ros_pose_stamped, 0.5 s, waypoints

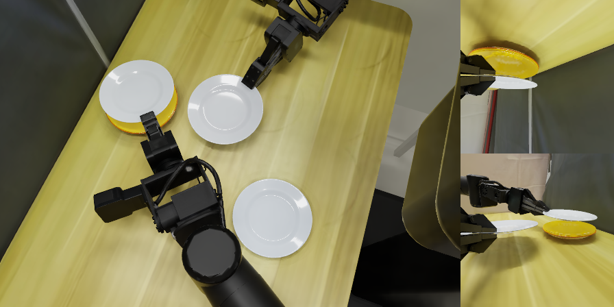R 281 -173 61, 35 87 -34, -12 -31 -94, 2. L 429 -24 65, 67 -67 -32, 23 -23 95, 2. Camera 186 212 691, 12 -34 -93, -94 -34 0
right_pose: {position: {x: 0.2814, y: -0.1726, z: 0.0611}, orientation: {x: -0.803, y: 0.155, z: -0.110, w: 0.565}}
right_gripper: {position: 0.0022}
left_pose: {position: {x: 0.4293, y: -0.0240, z: 0.0649}, orientation: {x: 0.752, y: 0.310, z: 0.221, w: 0.538}}
left_gripper: {position: 0.0024}

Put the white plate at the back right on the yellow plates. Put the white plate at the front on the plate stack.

right_pose: {position: {x: 0.2813, y: -0.1726, z: 0.0610}, orientation: {x: -0.803, y: 0.155, z: -0.110, w: 0.565}}
right_gripper: {position: 0.0000}
left_pose: {position: {x: 0.4328, y: -0.0273, z: 0.0372}, orientation: {x: 0.755, y: 0.307, z: 0.220, w: 0.536}}
left_gripper: {position: 0.0146}
